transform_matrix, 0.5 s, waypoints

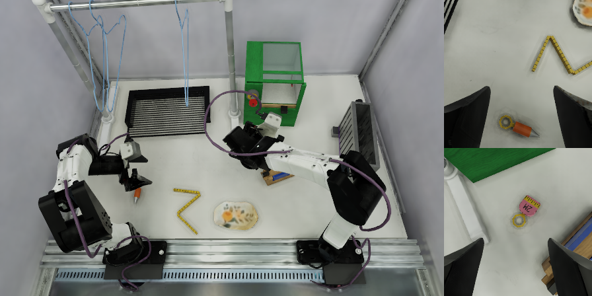R 331 -105 126, 77 -30 -56, -43 -90 -11, 76. L 230 267 147, 26 -83 -49, -95 -31 1, 79. Camera -174 -13 980, 50 4 -87, 0 -100 -4
right matrix: 0.470 -0.429 0.772 0.331 -0.323 -0.897 -0.302 -0.105 0.822 -0.107 -0.560 0.126; gripper: 0.076
left matrix: 0.159 -0.952 0.263 0.230 -0.460 -0.307 -0.833 0.267 0.873 0.012 -0.487 0.147; gripper: 0.079

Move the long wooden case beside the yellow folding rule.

right matrix: 0.453 -0.761 0.465 0.285 -0.616 -0.644 -0.454 -0.160 0.645 -0.081 -0.760 0.114
left matrix: 0.160 -0.952 0.263 0.230 -0.459 -0.307 -0.834 0.267 0.874 0.013 -0.486 0.147; gripper: 0.080
